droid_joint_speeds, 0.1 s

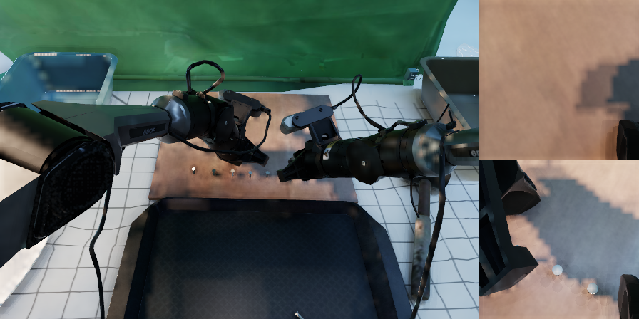R joints 27 112 -61 3 -1 -3, 432 -80 49, 60 29 -74, 45 -89 1, 6. L joints -30 129 -92 0 27 0, 474 27 21, 44 -24 -86, -50 -87 -1, 0. Camera 0 47 531, 67 -3 -74, -1 -100 3

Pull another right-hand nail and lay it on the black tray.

[0.01, -0.35, 0.55, -0.09, -0.22, 0.07, 1.00, 0.00, -0.03, -0.30, 0.00, 0.34, -0.05, 1.00]
